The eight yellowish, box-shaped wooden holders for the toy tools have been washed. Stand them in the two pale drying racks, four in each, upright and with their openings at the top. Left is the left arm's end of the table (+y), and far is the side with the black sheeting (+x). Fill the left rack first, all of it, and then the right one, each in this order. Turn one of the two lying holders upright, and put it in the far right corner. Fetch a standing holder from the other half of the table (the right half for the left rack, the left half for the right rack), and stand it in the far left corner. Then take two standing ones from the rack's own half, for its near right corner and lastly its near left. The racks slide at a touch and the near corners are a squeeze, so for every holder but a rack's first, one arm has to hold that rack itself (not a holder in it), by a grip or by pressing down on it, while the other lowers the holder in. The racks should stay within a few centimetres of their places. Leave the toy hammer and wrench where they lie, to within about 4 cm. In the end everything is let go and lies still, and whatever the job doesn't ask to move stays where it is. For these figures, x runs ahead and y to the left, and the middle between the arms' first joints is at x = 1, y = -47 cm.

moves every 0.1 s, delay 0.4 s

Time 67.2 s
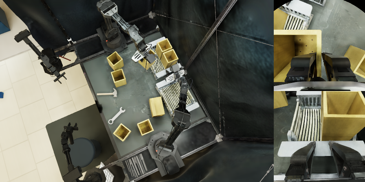C576 R559833381463554576590499544030 L511799382514598487572499570008

R493511496 L520509501499508500493
R493511496 L518508501499506500493
R493511496 L514505500499504499493
R493511496 L512505500499503500493
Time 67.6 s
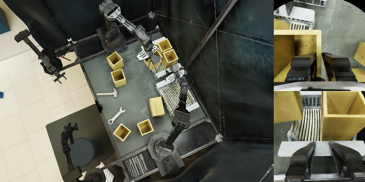C576 R559833381463554576590499544030 L520803384511598485583499555008

R493511496 L511505499499504500493
R493511496 L512505500499503500493
R493511496 L512506501500503500493
R493511496 L512505500499504499493
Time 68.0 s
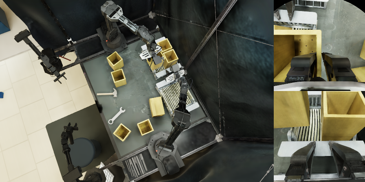C576 R559833381463554576590499544030 L524805385510598483588499548008

R493510497 L510505500
R493510497 L508503499
R493511496 L506503498
R493511496 L505502498
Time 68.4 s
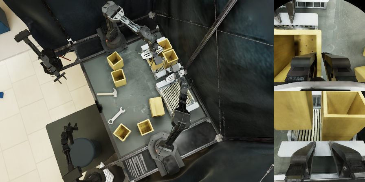C576 R559833381463554576590499544030 L527806385509598483590499543008

R493511496 L504502498
R493511496 L504502498
R493511496 L504502499
R493511496 L502501499
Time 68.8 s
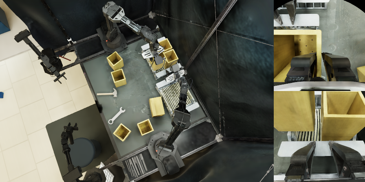C576 R559833381463554576590499544030 L528807386509598482591499541008

R493511496
R493511496
R493511496
R493511496 L503501501
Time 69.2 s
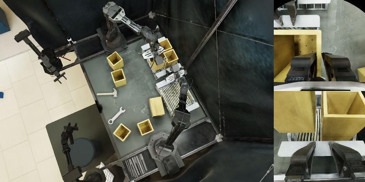C576 R559833381463554576590499544030 L529807385509598482591499541008

R493511496 L506502502502500499493
R493511496 L505501502
R493511496 L506502502
R493511496 L507502502501500498493
R493511496 L506502502
R493511496 L506502502
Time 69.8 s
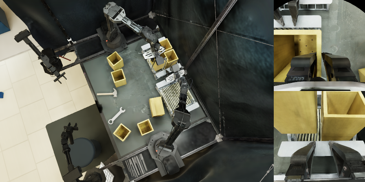C576 R559833381463554576590499544030 L530807385510598482591498542008

R493511496 L507502503502500498493
R493511496 L505502503
R493511496 L503504502
R493511496 L503506502
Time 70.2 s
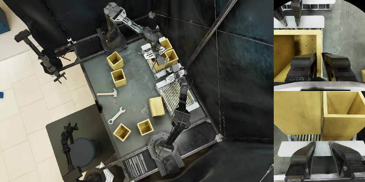C576 R559833381463554576590499544030 L532808386511598483591497542008

R493511496 L503508503
R493511496 L502509504
R493511496 L501511504
R494511496 L501511506
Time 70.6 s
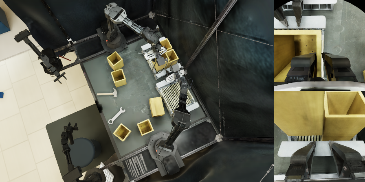C576 R559833381463554576590499544030 L533809385512598484591496541008

R493511496 L501512506
R493511496 L501513506
R493511496 L501512506
R493511496 L501511506
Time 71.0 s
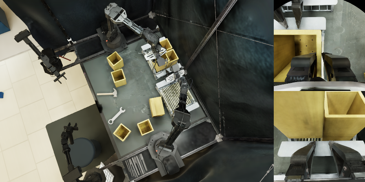C576 R559833381463554576590499544030 L533811385512598483591496541008

R493510497 L501512506
R493510496 L500500500500500500493
R493511496
R493511496
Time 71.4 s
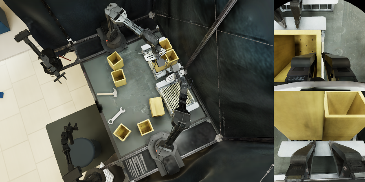C576 R559833381463554576590499544030 L533813385513598483591496541008

R493511496
R493511496
R493511496 L498500503
R493511496 L498498506502500500493
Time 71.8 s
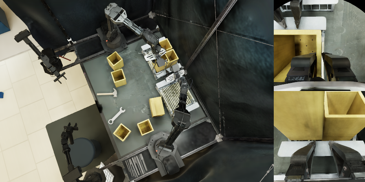C576 R559833381463554576590499544030 L533813385513598483591495542008

R493511496 L498498506
R493511496 L498500507
R493511496 L498503508
R493511496 L498503508
R493511496 L499504508
R493511496 L499504505
R493511496 L499504505
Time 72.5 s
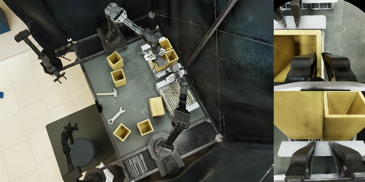C576 R559833381463554576590499544030 L533813385512598484591496541008

R493511496 L500505505
R493510497 L500507505
R493511496 L500506505
R493511496 L500508505
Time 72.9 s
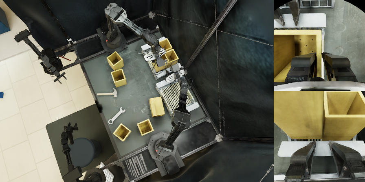C576 R559833381463554576590499544030 L533815386512598484591496541008

R493511496 L500508505500499500493
R493511496 L500508505
R493511496 L500509505500499501493
R493511496 L501511505
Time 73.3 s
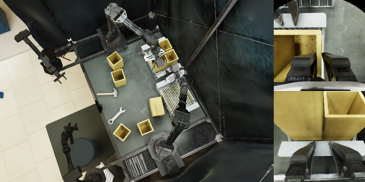C576 R559833381463554576590499544030 L533817386512598484591495541008

R493511496 L500511506
R493511496 L501510506500499502493
R493511496 L500511505
R493511496 L500511505
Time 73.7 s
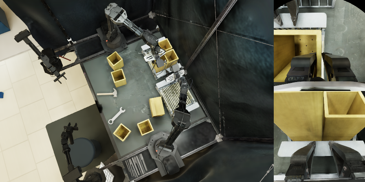C576 R559833381463554576590499544030 L533819386512598483591496541008

R493510497 L500510505
R493510497 L500511505
R493512496 L499511505
R493511496 L500511505
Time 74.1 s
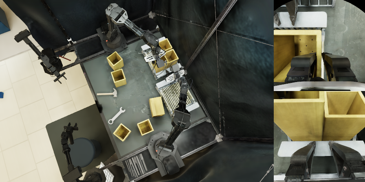C576 R559833381463554576590499544030 L533821386511598482591498542008

R493511496 L500511505
R493511496 L499511504
R493511496 L499511505
R493511496 L499511504
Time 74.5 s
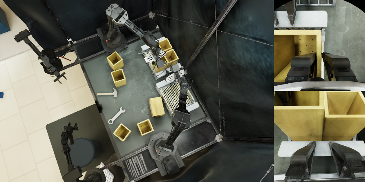C576 R559833381463554576590499544030 L533823386511598482591498542008

R493511496 L499510504
R493512496 L500509505
R493511496 L499510505
R493511496 L499511505
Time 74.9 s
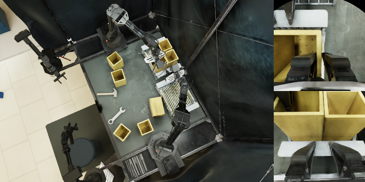C576 R559833381463554576590499544030 L533826386511598482591498542008

R493511496 L499511505
R493511496 L499513506
R493512496 L500500500500500500493
R493510497
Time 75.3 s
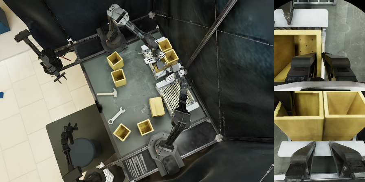C576 R559833381463554576590499544030 L533828385511598482591498542008

R493511496
R493511496
R493511496
R493511496 L499501501500500500514
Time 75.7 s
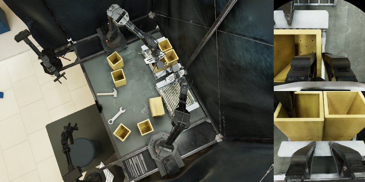C576 R559833381463554576590499544030 L534828385511597481591498542008

R493511496 L499501501500500500511
R493511496 L500500501500500500508
R493510497
R493511496 L498489500500500501508
R493511496 L499477500500500500508
R493511496 L500466499499500499505
R493511496 L501459498
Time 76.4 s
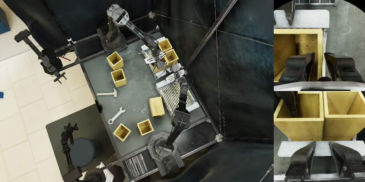C576 R559833381463554576590499544030 L534828385512598481591497542018

R493510497 L493461500500497499515
R493511496 L484465502502495500514
R493511496 L472474503502495500508
R493511496 L464480504502496500500
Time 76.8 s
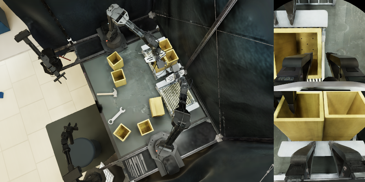C576 R559833381463554576590499544030 L534822386510598482591498541025

R493510497 L458489507503496501500
R493510497 L456495508503497502500
R493511496 L456499509503497502500
R493511496 L456501509503497502500
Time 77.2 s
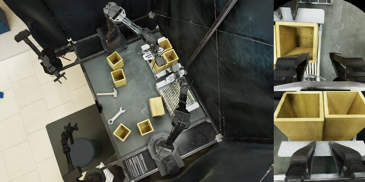C576 R559833381463554576590499544030 L528813388510598485588498547039

R493511496 L457503510503497502500
R493511496 L456504510503497502500
R493511496 L457505510503497502500
R493511496 L457506510503498502500
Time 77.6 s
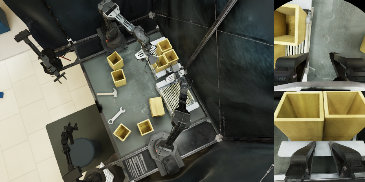C576 R559833381463554576590499544030 L514811390508599489586498551039

R493511496 L457506511503498502500
R493511496 L457506511503498502500
R493511496 L458507512503498502500
R493510496 L458508512504497502500
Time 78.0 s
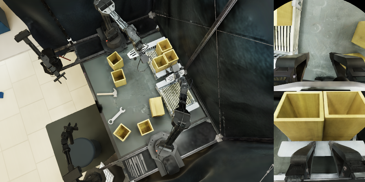C576 R559833381463554576590499544030 L500812394507600493583498555039

R493511496 L459508512504497502500
R493511496 L462508511503498502500
R493510497 L473507509503499502500
R493511496 L477507508503499502500
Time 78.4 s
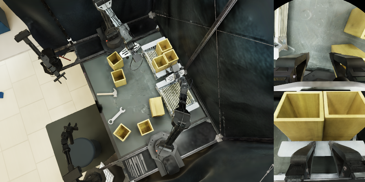C576 R559833381463554576590499544030 L486814397505600496581499559039

R493511496 L479506508503499502500
R493511496 L480505507
R493511496 L483505506502500501500
R493511496 L488505505
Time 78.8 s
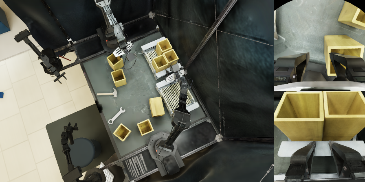C576 R559833381463554576590499544030 L475815400503600498579499561039

R493511496 L490505504
R493510497 L491504504502499501500
R493511496 L490504504
R493511496 L490504505
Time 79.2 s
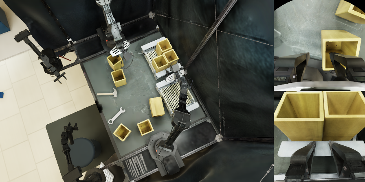C576 R559833381463554576590499544030 L469816402502600499579499562039

R493511496 L489505504
R493510496 L492505504
R493510497 L495504503
R493510497 L497503502
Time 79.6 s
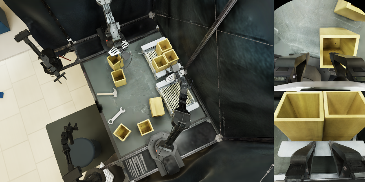C576 R559833381463554576590499544030 L466816403502600500578499563039

R493511496 L498503503
R493511496 L498503502
R493511496 L498503502
R493511496 L498503502
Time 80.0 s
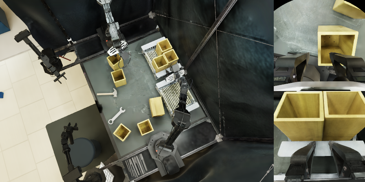C576 R559833381463554576590499544030 L465816403501600500578499563039

R493511496 L499502501
R493511496
R493511496
R494511496
R493511496
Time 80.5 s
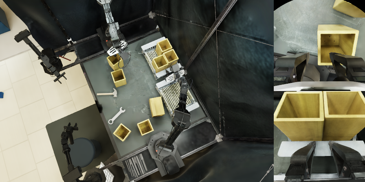C576 R559833381463554576590499544030 L464817404501600500578499562039

R493511496
R493511496
R493511496 L500515499501499501500
R493511496 L499530499
R493511496 L500526499
R493511496 L500529500
R493511496 L501534500
R493511496 L501527500
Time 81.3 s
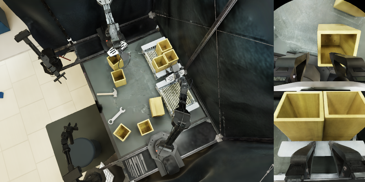C576 R559833381463554576590499544030 L464820404501600502578498562039

R493510497 L501515500
R493510497 L501507500
R493511496 L501503500
R493512496
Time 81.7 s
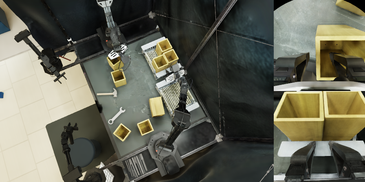C576 R559833381463554576590499544030 L463831404500600503578498562039

R493511496 L501499501
R493511496 L501498500
R493511496 L502498500500499500460
R493510497 L502498500500499500460
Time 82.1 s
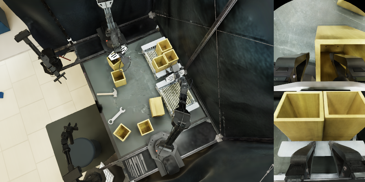C576 R559833381463554576590499544030 L463834404500600502578498562039

R493511496 L501498499500499500475
R493511496 L501498499499499500493
R493511496 L501498498499499499493
R494511496 L501498498499499499493
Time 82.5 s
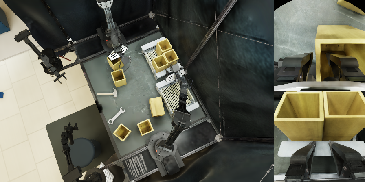C576 R559833381463554576590499544030 L463834404500600503578498563017

R493510497 L501484499
R493511496 L502470498
R493511496 L501453497
R493510496 L500444497
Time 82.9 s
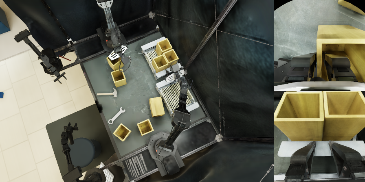C576 R559833381463554576590499544030 L463834404500600503577498564008

R493511496 L500460497
R493510497 L500480498
R493510497 L500493498
R493511496 L500495498
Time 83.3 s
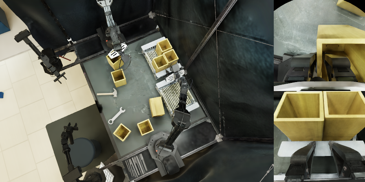C576 R559833381463554576590499544030 L464823404500600504577497564008

R493511496 L500496498
R493511496 L500496498
R493511496 L500497498
R493511496 L499498498
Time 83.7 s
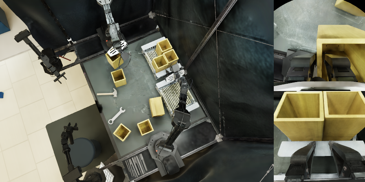C576 R559833381463554576590499544030 L464817404500600504577497564008

R493511496 L499499499
R493511496
R493511496
R493511496
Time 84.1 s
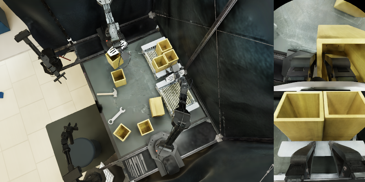C576 R559833381463554576590499544030 L464816404500600503577498564008

R493511496 L508496507501494501493
R493511496 L516491515501488501493
R493511496 L526486520501481501493
R493511496 L530484521501479501493
R493511496 L533483518501478501493
R493511496 L535483516501477501493
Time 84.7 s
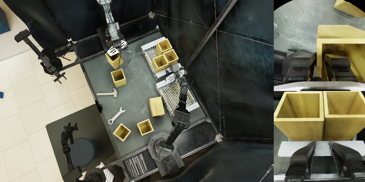C576 R559833381463554576590499544030 L465815405500600503575498566008

R493511496 L536483513501476501493
R493511496 L537484511501477501493
R493511496 L537486509500477501493
R493511496 L538487509500476501493
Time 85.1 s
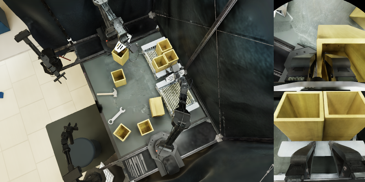C576 R559833381463554576590499544030 L475809411499600503556498583008

R493511496 L538490510500475501493
R493511496 L539492510501476501493
R493510497 L539496510500476501493
R493510497 L539500511501476501493
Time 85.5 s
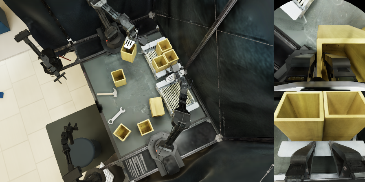C576 R559833381463554576590499544030 L488803414498600502531498595008

R493511496 L540505512500476500493
R493511496 L537508511500478500493
R493511496 L526507508500485501493
R493511496 L522507506500488501493
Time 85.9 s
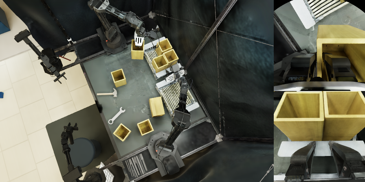C576 R559833381463554576590499544030 L502800417497600502502498600008

R493511496 L520507504500489500493
R493511496 L519507504500489500493
R493511496 L516506504500491500493
R493511496 L511504504500494500493
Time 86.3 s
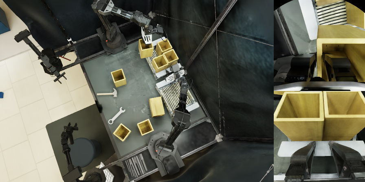C576 R559833381463554576590499544030 L513802420497600502479498598008

R493510497 L509503503500495500493
R493511496 L508504503500495500493
R493511496 L509504502500495500493
R493511496 L509504503500494500493
